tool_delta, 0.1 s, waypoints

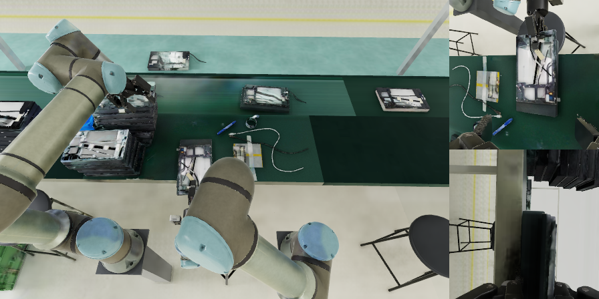R -127 965 443, -4 0 100, -1 -100 0, 23. L -278 645 594, 51 86 -7, -86 51 -3, 87. Camera 981, 0 84 54, 100 -1 0

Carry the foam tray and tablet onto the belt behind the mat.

R499540502500499500477 L500500500500500500501
